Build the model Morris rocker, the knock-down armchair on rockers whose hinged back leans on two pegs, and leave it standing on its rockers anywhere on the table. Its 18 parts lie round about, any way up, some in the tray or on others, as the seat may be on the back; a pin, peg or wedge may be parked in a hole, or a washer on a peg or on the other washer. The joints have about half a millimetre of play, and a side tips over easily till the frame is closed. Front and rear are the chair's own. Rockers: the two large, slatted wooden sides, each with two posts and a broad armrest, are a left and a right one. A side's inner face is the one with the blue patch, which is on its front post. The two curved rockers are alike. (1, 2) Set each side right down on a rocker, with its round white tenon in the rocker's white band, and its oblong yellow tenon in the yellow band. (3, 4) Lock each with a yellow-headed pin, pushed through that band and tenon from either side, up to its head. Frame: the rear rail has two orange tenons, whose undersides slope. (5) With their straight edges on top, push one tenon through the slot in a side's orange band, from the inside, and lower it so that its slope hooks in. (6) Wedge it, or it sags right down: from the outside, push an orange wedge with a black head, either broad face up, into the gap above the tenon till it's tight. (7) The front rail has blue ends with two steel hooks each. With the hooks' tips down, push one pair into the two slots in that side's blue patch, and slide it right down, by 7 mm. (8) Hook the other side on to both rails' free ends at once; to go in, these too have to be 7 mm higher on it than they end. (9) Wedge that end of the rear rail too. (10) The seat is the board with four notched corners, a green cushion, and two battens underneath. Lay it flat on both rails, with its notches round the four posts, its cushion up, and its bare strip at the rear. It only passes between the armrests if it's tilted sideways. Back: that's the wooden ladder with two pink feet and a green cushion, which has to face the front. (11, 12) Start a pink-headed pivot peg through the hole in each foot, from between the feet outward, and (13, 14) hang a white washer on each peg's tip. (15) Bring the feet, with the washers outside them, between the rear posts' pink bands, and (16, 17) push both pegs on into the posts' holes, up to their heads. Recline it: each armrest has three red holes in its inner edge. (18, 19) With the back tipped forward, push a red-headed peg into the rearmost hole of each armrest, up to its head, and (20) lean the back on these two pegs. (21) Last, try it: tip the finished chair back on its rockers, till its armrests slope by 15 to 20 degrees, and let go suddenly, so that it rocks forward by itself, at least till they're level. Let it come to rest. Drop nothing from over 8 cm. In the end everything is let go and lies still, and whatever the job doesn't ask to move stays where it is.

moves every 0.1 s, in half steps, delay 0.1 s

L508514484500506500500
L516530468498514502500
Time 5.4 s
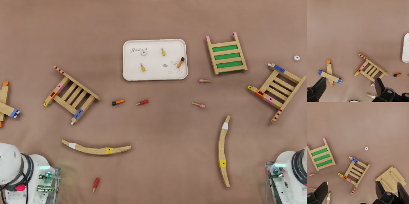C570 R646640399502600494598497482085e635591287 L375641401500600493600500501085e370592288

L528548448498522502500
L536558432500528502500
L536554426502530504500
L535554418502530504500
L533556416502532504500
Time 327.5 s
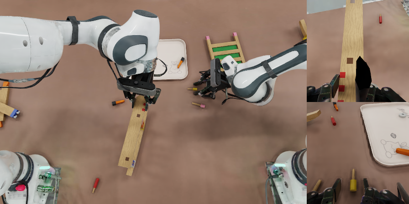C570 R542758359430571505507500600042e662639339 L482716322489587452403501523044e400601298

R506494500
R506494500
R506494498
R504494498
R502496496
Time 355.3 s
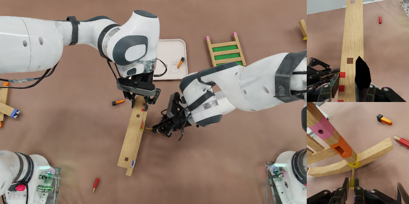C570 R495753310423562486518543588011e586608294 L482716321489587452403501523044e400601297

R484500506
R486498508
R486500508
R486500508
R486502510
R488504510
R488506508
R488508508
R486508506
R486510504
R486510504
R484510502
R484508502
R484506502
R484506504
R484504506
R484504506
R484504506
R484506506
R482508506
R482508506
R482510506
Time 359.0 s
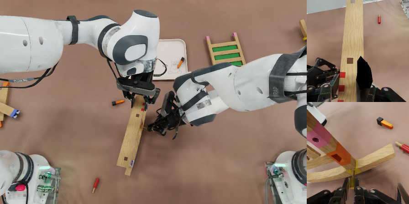C570 R490754312424563486519543588011e584610294 L482716322488587452403500524044e400601298

R512498496 L504500496
R512498496 L504500496
R512498496 L504500498
R510498498 L504500498
R506498498 L504500498
R504500500 L504500498
R500500500500498500490 L504500498
R496500502500496498490 L504500498
R494500502 L504500498
R492498502498500496490
R488498502500502494490
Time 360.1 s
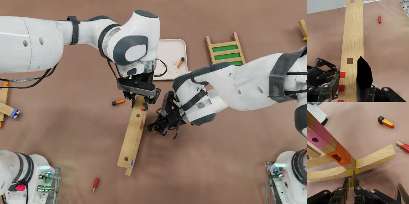C570 R490754312424563484518543588011e584610294 L482716322488587452403500524044e400601298

R486498504500506496490
R484498504502508498490
R482500504502508502490
R480500504502508506490
R478500506504506508490
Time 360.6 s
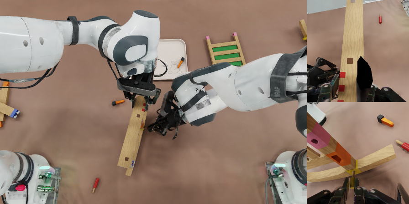C570 R490754312425565485520543588011e584610294 L483716321490587451403501522044e400601298

R478502506504504510490 L492500500
R478502506504500510490 L486500502
R476502508504496508490 L486500502
R474500508504496506490 L486500502
R474500508504494504490 L486500502
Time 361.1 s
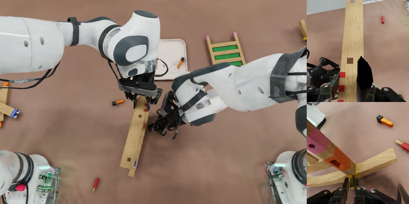C570 R490754312425564485520544588011e584610294 L484716321491587451403502522044e400601298

R470500510504496502490 L486500502
R468500510 L486500502
R468500510502502502490 L488500504
R468500510502504504490 L488500504
R468500510502506504490 L490500504
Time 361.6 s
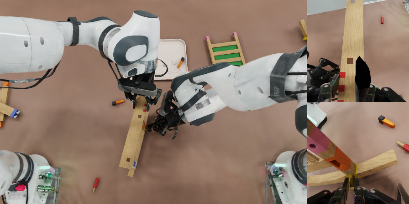C570 R490754312425564484518543589011e584610294 L483716321490587451403502523044e400601298

R470500510502506504490 L490500504
R470500510502506504490 L492500504
R470500510502506504490 L492500504
R472500510502506504490 L494500504
R474500508 L496500502
R480500506
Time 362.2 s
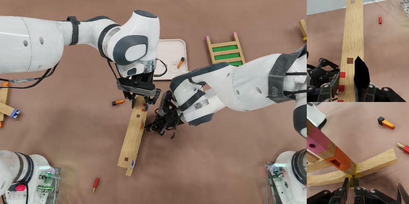C570 R487754312424564485520544588011e583611294 L482716322489587451403500524044e400601298

R488500506
R496500504
L504500498
L506500498
L506500498
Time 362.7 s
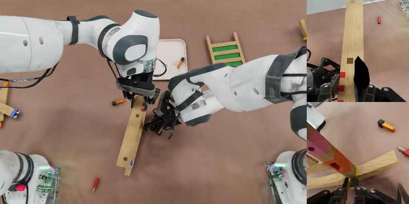C570 R486754313424563487520542588011e582612294 L482716322488587451403500524044e400601298

L506500498
L506500498
R500500502 L506500498
R500500500 L506500498
R500500500498500500514 L506500498
R500500500498500500510 L506500498
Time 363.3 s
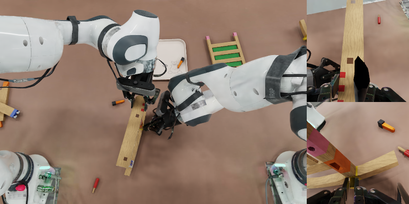C570 R486754313424563487520542589011e582612294 L482716322488587451403500524044e400601298

R500500500498500500510 L506500498
L506500500
R504502494 L504500500
R504504492
R504502492
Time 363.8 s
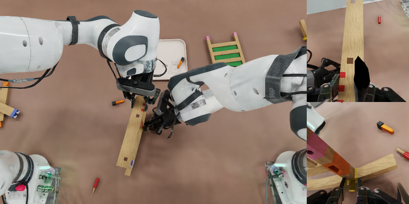C570 R485754314424563487520542589021e582612294 L482716322488587452403500524044e400601297

R502502492
R502500494
R502498494
R502498494
R502498494
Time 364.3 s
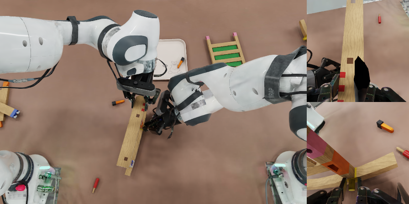C570 R485754313424563487520542588021e582612294 L482716322489587452403501524044e400601297

R504498494
R506498494
R512498494
R516498494
R520498492
R524496492
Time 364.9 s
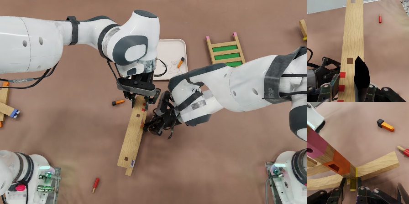C570 R486755313424563487520543588021e582612294 L482716322489587452403501523044e400601297

R524494494
R526492496
R524490498
R524490498
R520490500
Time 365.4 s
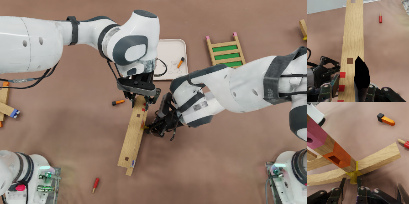C570 R488756311425564485520544587021e582612294 L483716322489587452403501523044e400601297

R518490502
R516492502
R516494502506500502500
R516494504506500502500
R516494504506500502500
R516494504506500502500
R516494504506500502500
R516494504506500502500
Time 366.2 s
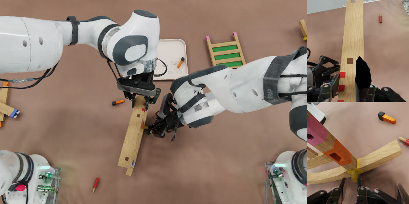C570 R489756310424564485520544588021e582612294 L483716322489587452403501523044e400601297

R516494504
R514494504
R512494506
R506494506
R500494506
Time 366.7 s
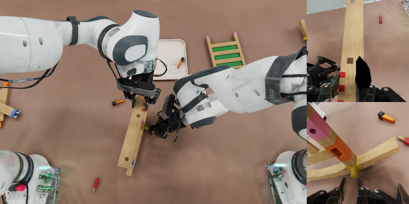C570 R491757310424564486520542588021e583611294 L482716321489587452403501523044e400601297

R494494504
R492494504
R492494502
R492496502
R492498502
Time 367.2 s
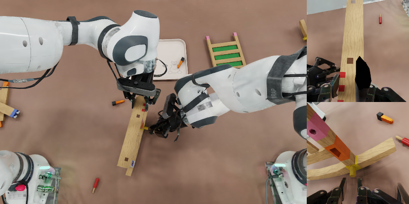C570 R491756311424564487520542588021e583611294 L482716321489587451403501523044e400601297

R494500500
R494502500
R494502500
R494502500
R496502500
R496502500
R496502500
R498504500
R498504500
R500504498
R500504498
R500504500
R500504500
R500504502
R500504502
R502504502
R502502502
R506500500
R508498500
R510496500
R512494500
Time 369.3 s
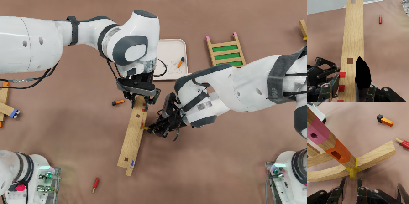C570 R491755311423563487520542588021e584611294 L482716321489587451403501523044e400601297

R514492498
R516490496
R522484496
R528480496
R542468498
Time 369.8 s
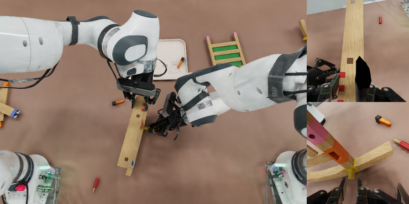C570 R491755312423563487521542588021e584610294 L482716321489587451403501523044e400601297

R552458498
R558450496
R560444492
R550452488500494500500
R538462484498492500500
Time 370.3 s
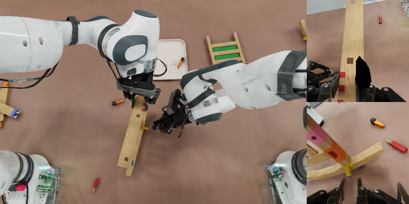C570 R496751315423563490522542588021e588608294 L482716322489587451403501523044e400601297

R530472482498492500500
R524480482496492500500
R522482482496494500500
R520482482496494500500
R516480484496494500500
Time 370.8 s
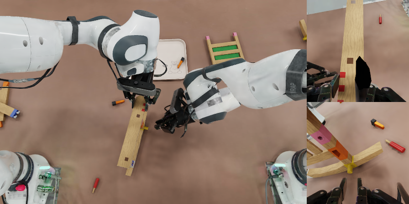C570 R499750314424564488521542589021e590605293 L482716321489587451403501523044e400601298

R512482490
R506486496
R502494500
hold
R498506502
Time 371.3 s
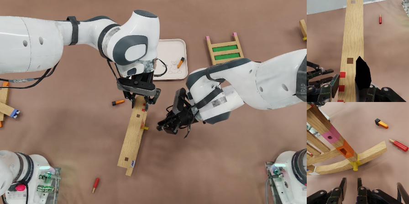C570 R500747312424563486519543588021e593603291 L482716322489587451403501523044e400601298

R498508504
R498508504
R498508504
R496508502
R496508500
R496508500
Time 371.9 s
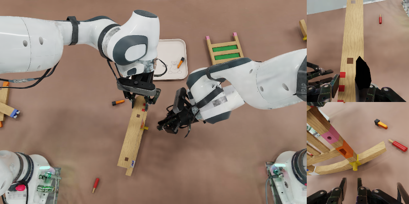C570 R501747312424563486519543588021e593603292 L482716321489587451403501523044e400601298

R496508500
R496508500
R496506500
R496504500
R494502502
R494500502
R494500502
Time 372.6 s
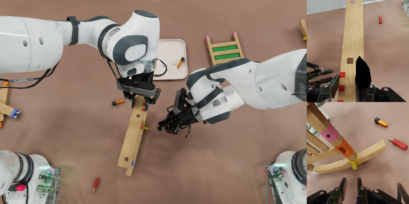C570 R501748312424563486519543588021e592603292 L482716321489587451403501523044e400601297

R496500502
hold
hold
hold
hold
L500502500500500500514
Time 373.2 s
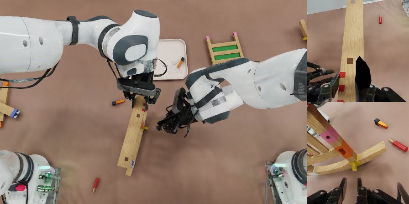C570 R500748313424563486519543588021e592604292 L482716322489587451403501523044e400601297

L500502500500500500512
L500502500500500500512
L500502500500500500510
hold
hold
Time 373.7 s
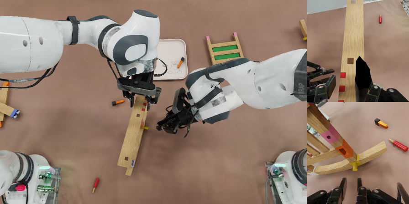C570 R500748312424563486519543588021e592604292 L482716322489587451403501523056e400601298

hold
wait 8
L500498500500500500524
L500496500500500500524
L500492502500500500524
L500488506500500500513
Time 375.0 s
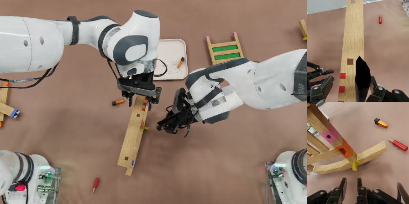C570 R500748312424563486519543588021e592604292 L482716322489587451403501523078e400601298

L502480510
L502474512
L500466516
L500458522
L498448528
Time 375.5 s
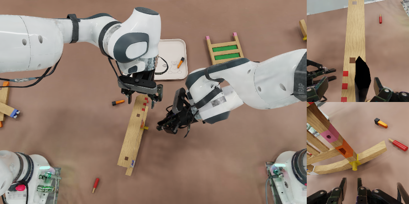C570 R500748312424563486519543588021e592604292 L484713323489587452403501524080e400601298

L498442534
L498444534
L498448530
L496464522
L494478514
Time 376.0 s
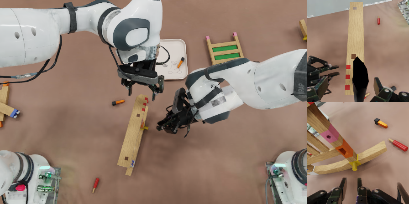C570 R500748312424563486519543588021e592604292 L485704328489587452403502524080e399601298

L494488508
L492492504
L492494504
L494494504
L496494504
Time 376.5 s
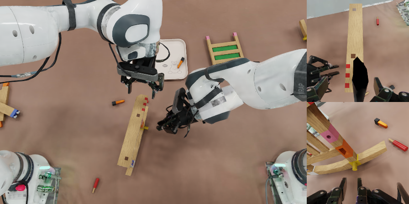C570 R500748312424563486519543588021e592604292 L484703328489587451403501524080e399601298

L498496502
hold
hold
hold
hold
